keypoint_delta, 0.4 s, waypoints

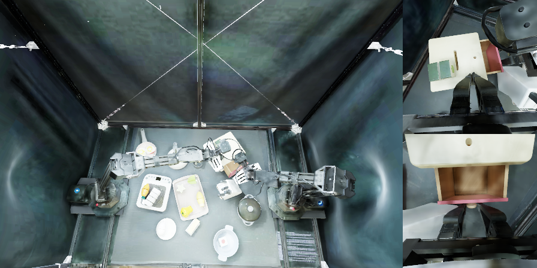R 222 1184 339, -19 92 33, 87 0 50, 25. L 118 1114 407, 57 78 26, 40 1 -92, 0. Camera 1237, 1 90 44, 100 -1 0

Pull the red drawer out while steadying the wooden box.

R507499483519500511477500487 L501514500493505498493505498
